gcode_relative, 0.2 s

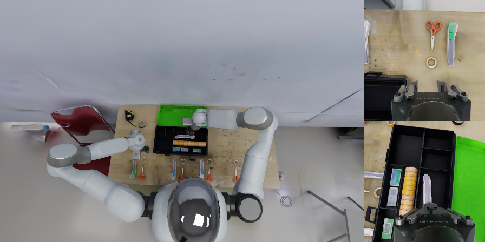R 436 -3 139, -1 25 -97, 100 6 1, 0. L 308 279 121, 0 0 -100, 0 100 0, 43. Camera 34 32 1465, 35 0 -94, 1 -100 0

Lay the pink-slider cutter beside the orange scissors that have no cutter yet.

T1 G91 G1 X0.1 Y0.8 Z-1.3
T2 G91 G1 X0.3 Y0.0 Z0.1 A0.0 B0.0 C0.0 S44.1
